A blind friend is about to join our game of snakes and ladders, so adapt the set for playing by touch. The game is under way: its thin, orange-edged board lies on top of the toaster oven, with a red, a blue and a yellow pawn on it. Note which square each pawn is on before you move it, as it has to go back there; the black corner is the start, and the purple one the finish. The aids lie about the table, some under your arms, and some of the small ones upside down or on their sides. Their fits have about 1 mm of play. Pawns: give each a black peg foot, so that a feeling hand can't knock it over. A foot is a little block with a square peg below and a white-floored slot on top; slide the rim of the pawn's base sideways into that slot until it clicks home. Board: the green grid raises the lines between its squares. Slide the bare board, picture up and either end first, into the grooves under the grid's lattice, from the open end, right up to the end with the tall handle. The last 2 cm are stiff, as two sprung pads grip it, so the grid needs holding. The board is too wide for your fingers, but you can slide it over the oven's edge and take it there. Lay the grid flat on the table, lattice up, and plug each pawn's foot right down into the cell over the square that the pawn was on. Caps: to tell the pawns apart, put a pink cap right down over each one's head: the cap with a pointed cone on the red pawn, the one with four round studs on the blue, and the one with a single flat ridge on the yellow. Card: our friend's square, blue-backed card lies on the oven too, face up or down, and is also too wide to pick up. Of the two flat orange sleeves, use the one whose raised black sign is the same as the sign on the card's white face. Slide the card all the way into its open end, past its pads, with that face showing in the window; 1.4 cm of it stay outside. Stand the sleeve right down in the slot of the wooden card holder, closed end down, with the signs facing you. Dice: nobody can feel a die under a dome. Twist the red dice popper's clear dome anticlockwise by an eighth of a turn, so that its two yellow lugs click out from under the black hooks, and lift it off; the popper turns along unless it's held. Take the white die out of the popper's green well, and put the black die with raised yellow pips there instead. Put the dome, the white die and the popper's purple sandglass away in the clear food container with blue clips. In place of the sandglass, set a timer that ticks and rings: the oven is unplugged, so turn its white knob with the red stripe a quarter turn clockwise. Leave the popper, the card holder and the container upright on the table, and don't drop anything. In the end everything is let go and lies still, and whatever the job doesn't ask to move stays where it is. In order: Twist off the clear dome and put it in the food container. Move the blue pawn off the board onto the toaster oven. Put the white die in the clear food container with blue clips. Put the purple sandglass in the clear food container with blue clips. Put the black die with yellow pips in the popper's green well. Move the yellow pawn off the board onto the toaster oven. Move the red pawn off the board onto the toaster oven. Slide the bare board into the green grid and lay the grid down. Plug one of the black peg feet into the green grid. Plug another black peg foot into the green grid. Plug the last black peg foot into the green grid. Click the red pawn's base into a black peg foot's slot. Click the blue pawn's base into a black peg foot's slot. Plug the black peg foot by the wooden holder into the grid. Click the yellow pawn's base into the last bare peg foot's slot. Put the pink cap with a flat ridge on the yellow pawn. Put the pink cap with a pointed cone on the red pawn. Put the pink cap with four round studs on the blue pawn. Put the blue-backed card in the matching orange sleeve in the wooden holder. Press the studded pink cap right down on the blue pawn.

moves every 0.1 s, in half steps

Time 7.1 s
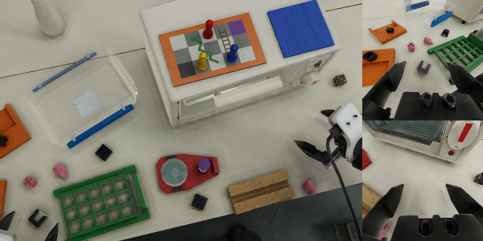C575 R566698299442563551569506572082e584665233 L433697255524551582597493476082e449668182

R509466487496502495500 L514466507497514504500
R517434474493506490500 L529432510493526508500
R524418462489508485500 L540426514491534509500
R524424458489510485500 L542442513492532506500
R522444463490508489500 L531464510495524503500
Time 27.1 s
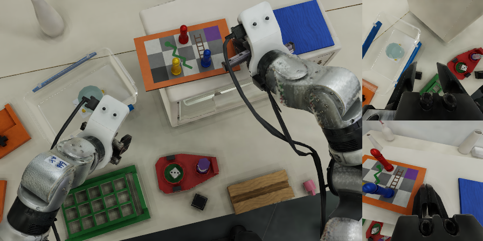C575 R524657327464562569588497548000e564643268 L474686293528584547586500449036e442652240

R497512493 L557500453498528496494e491496491
R497512493495498498500 L553500453498528496500e489490490
R497512495 L557504453496526497500
R497510495 L567506455496526497500
R497510495 L567506455497524499500
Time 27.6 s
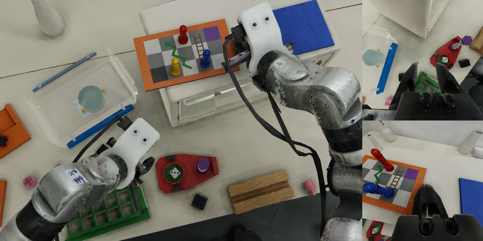C575 R524657327464562569588498548000e564643268 L486687283537585539573500432032e442652240

R497510495 L545506468497516499500e503492505
R497510495 L534512479497510499500e500488504
R497510495 L530516488
R497510495 L539520488496504497500
R497510495 L530514493
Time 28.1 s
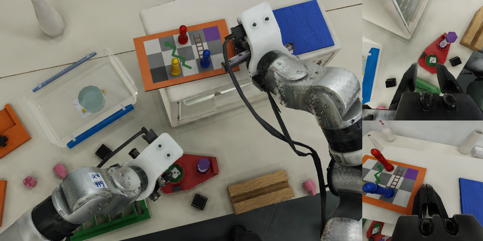C575 R524657327464562569588498548000e564643268 L494691278538586535567500426032e444651242

R497510495 L522512496497502499500
R497510495 L517508499
R497510495 L517508499e504496505
R497510495 L513506500498500496500e502494504
R497510495 L515506499
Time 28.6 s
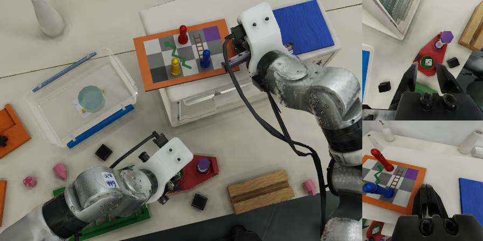C575 R524657327464562569588498548000e564643268 L497694277538587533566500425032e446652243

R497510495 L515504499
R497510495 L511500504
R497510495 L504498505
R497510495 L503496505
R497510495 L503496505
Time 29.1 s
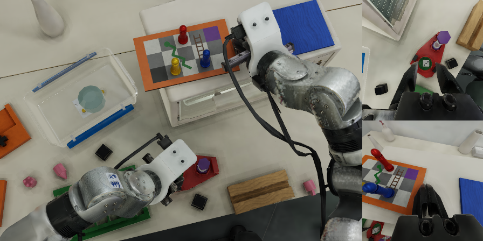C575 R524657327464562569588498548000e564643268 L498694276538587532565500424032e446652244

R497510495 L503496505
R497510495 L503496505
R497510495 L502496504
R497510495
R497510495
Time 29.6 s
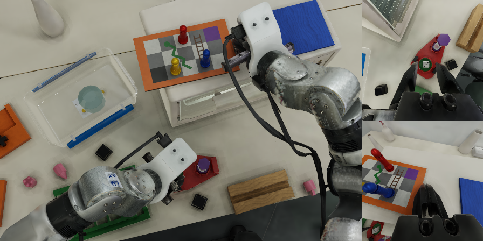C575 R524657327464562569588498548000e564642268 L499694277539586533566499425032e446653243

R498510496
R497510495
R505488497 L494520496
R513464498 L488538494501498502500
R503440492501494506514 L493542503
R490418489510494517509 L501534511
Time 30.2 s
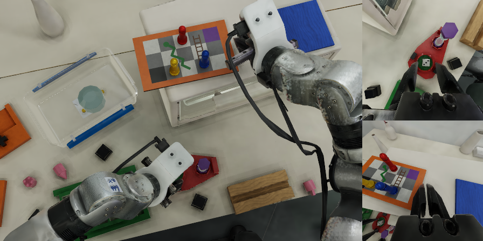C575 R524652325461564566586499551006e564640268 L498699276539586532567497426032e446656242

R482430486511492519506 L505524511
R483440473519486522511 L499516507
R487450459526480523512 L497506504
R484462452535478523517 L499502503501500502468
R476464454537478522511 L498502501501500502468
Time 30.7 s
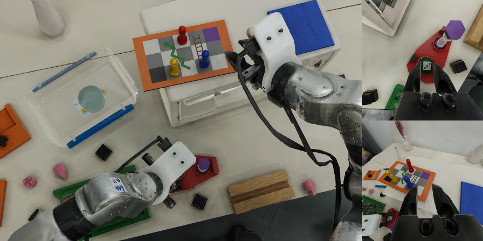C575 R521647317445551566578504562027e570643265 L499702277539586533567498426016e447657242

R478466468532484520506 L498502501501500502482
R483470484527490516500 L498502501501500502486
R488482494523496511500 L498502501501500502486
R491490500519498508500 L498502501501500502486
R491492500517498508500
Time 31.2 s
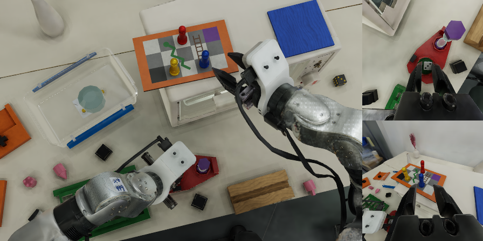C575 R517648312435538566572502570030e574650260 L499702277539586533567498426015e447657242

R495492503517500508500
R494492501516500506500
R494492501516500506500
R495490503514500507500
R500488504512502506500
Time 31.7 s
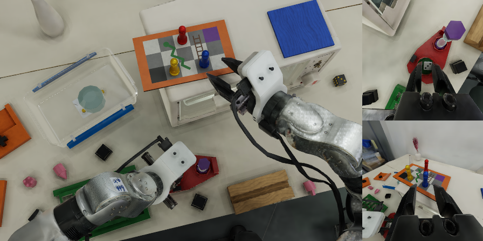C575 R515650311432532566570500572030e574654259 L499702277539586533567498426015e447657242

R503484505509502505500
R505484506505502502500
R505486506505504502500
R506486508505504502500
R505488506505504502500
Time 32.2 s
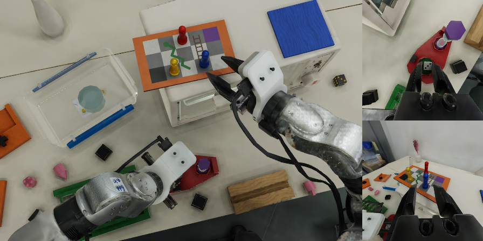C575 R515649311432530567570500571030e574654259 L499702277539586533567498426015e447657242

R504492505
R502496504
hold
hold
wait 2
R487514510500504500500 L497484499
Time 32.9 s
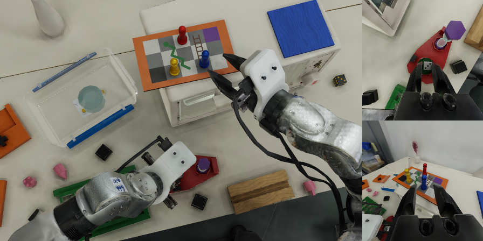C575 R515648312433529568571499571030e574654259 L498702277538586534567499426015e447657242

R476526525500510500500 L497468499
R471528532500510500500 L487446500498498496490
R476522533499508498500 L476434500500496491490
R486514522 L461438521503488488490
R494510512 L462446538504482485490
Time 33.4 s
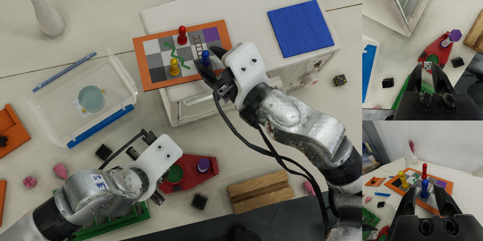C575 R510652317436529571574499567030e569656262 L492692279538585536571499429015e443651241

R498506501 L460452552506478484490
R497502499500500500470 L453454564508472485490
R497500499500498500470 L451456570509468487490
R497500499500498500483 L457462564510472489490
R499500498500498500490 L455464563508470489490
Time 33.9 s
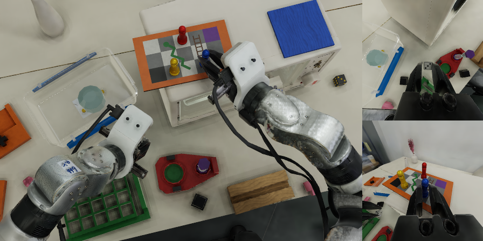C575 R510652318436529571574499567010e569656262 L483685291537581546583495444015e441648240

R500500500500500500490 L448464564508466489490
R500500500500500500490 L455468554507470492490
L452470554507468492490
L447470556507464492490
L458474546506470493490
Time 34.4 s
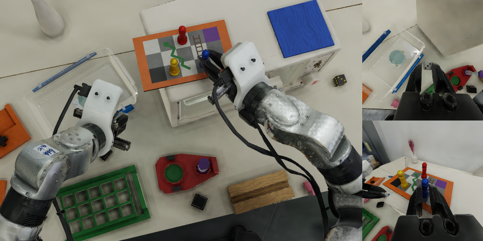C575 R510652317436529571574499567010e569656262 L473681302528578556593492465015e442646241

L453476542504468494490
L445476544504464494490
L434476547503456492490
L433480545502454490490
L433486536500454491490
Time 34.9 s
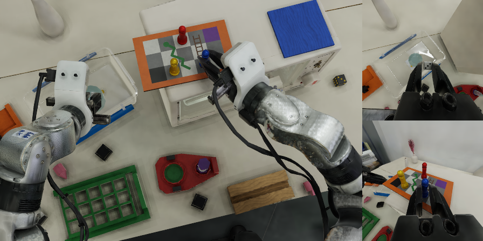C575 R510652317436529571574499567010e569656262 L460679310512577562599491493015e444645244

L435490531500454491490
L436498524499454494490e516502515
L439502520497454495490
L441508515496456495490
L435516507491454500490
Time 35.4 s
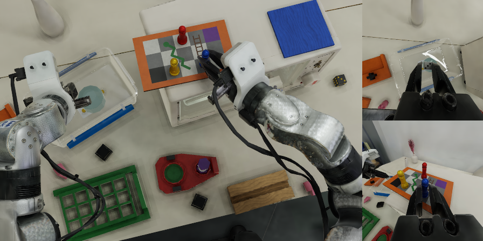C575 R510652317436529571574499567010e569656262 L447681314493580559596488526015e447645247

L444522502491456500490
L448528498491456500490
L455538490489456501490
L463546487488456503490
L481550487489464505490
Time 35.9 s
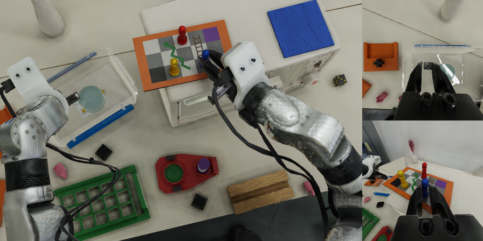C575 R510652317436529571574499567010e569656262 L437691312474585546583495556015e451647250

L493548490493474503490
L503538496495482503490
L502528499496486502490
L500522500497490504490
L496510500500494504490
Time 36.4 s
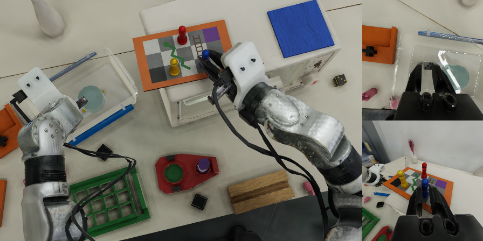C575 R510652317436529571574499567010e569656262 L438700310468587538575499566015e455651251

L496508502
L496510502
L498510505
L498510505
L497512504
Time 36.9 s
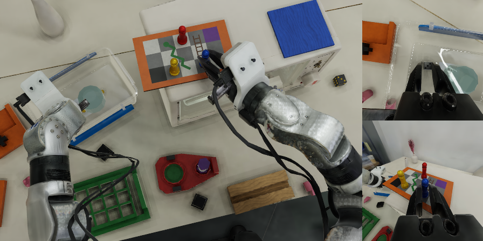C575 R510652317436529571574499567010e569656262 L438703310467587537574500567015e456652251

L498504505
L497500504
hold
hold
hold
R500488500
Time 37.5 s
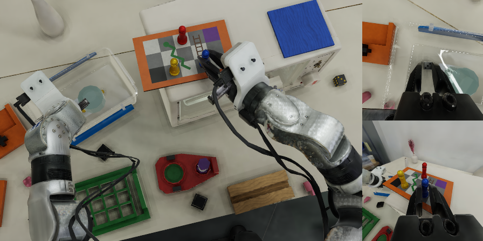C575 R510652318436529571574498567010e569656262 L438704311467586538574499567015e457652252

R500476500 L500498500500500500490
R525466510496512502490 L500498500500498500514
R552464522491524504490 L500498500500498500512
R570482536493530503490 L500498500500500500510
R572500541496528502490
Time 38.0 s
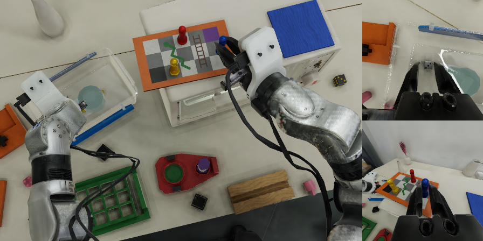C575 R518647322445531578582500557010e570653262 L438704310466587537574500567026e456652252

R572514545502528499490
R555510536504522500490
R536522529504514500490 L504474498
R524538526504510500490 L508450494
R514532520504506500490 L514428498505508496500
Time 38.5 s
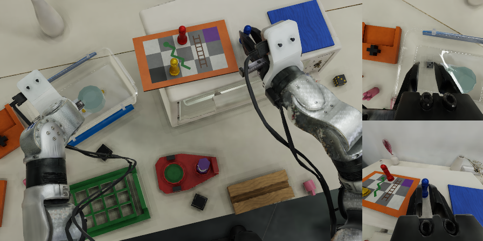C575 R527653328456530585589499546010e572655260 L437699309465586537574501567026e454652250

R504518509 L517420503508518494500
R501504502 L523436498508532494500
R500504500 L534454493508540494500
R499504498 L544468490509546496500e481522478
R499504498 L547476487509546496500e485526478
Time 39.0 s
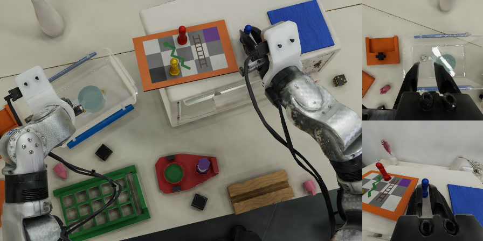C575 R528654329457529585589499545010e572656260 L443689307478586547588496547026e448652245

R499504498 L544476486511546499500
R499504498 L536474483512544501500
R499504498 L542478482510546502505
R499504498 L546482480509546500505
L550484479506546499500
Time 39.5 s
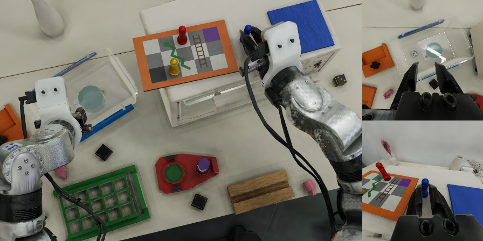C575 R528654329457528586589498545010e572656260 L451686303495582557599496515030e444654241

L549488477505546502500
L549490477504546505500
L545492474503544505500
L545492474503544505500
L544492475502544504500e482476486
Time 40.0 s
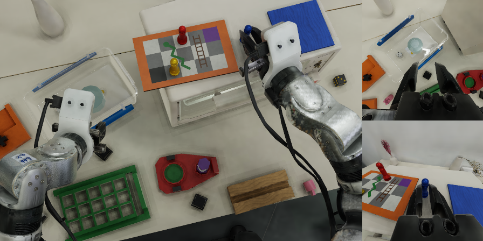C575 R528654329457528586589499545010e572656260 L462684297513581557598498480030e442653238

L545494474503544505505e482472486
L546494476503542505505
L558494477502544504505
L551490478500544504500
L549490477500542504500e497470504
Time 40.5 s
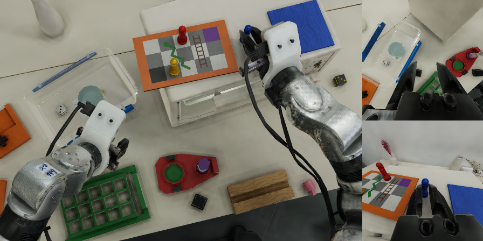C575 R528654329457528586589499545010e572656260 L473683291528582549585501448036e440649237

L547492478498542505500e498468505
L553494477498542505500
L557496475497542504500
L557496475497542504500
L559494479499542503500
